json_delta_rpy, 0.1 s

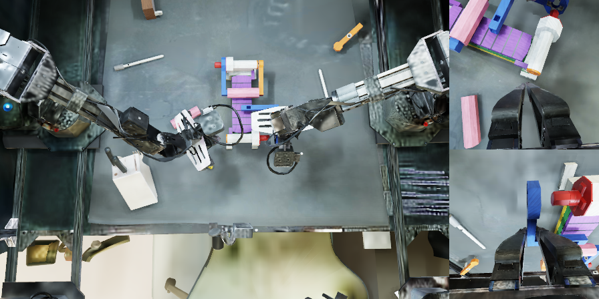R -26 -106 68, 26 0 -96, 0 100 0, 11. L -79 57 65, 21 -59 -78, -91 -40 6, 0. Camera -291 28 1039, 18 1 -98, -1 -100 -1

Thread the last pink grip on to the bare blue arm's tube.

{"right": {"position": {"x": -0.5, "y": 1.4, "z": 0.4}, "grip": 0.00}, "left": {"position": {"x": -0.2, "y": -2.7, "z": 0.6}}}
